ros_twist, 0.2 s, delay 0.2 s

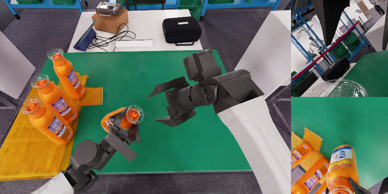R 270 -37 303, 34 49 -81, -77 -35 -53, 74. L 285 42 235, 78 -61 13, -42 -67 -61, 52. Camera 11 -16 727, 58 2 -81, 2 -100 -1

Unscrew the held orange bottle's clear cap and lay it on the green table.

right_twist: {linear: {x: -0.002, y: 0.029, z: -0.010}, angular: {x: 0.03, y: 0.03, z: -0.03}}
right_gripper: {position: 0.074}
left_twist: {linear: {x: 0.001, y: 0.000, z: -0.003}, angular: {x: 0.00, y: 0.00, z: 0.00}}
left_gripper: {position: 0.012}
